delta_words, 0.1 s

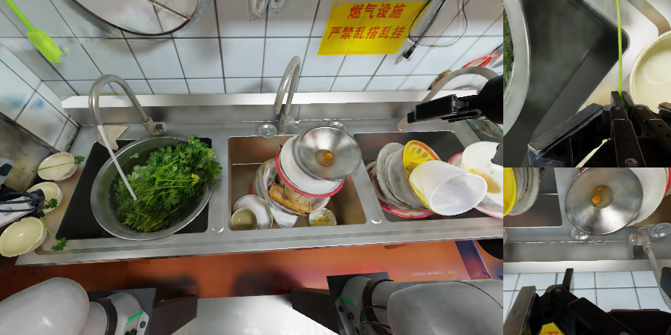R 384 303 302, -5 86 51, -100 -1 -7, 88. L -630 617 181, -8 100 1, -77 -6 -64, 5. Camera 937, 3 87 50, 100 -3 0

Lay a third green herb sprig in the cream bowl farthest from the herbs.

L left 2 near 1 cw 1 close 1
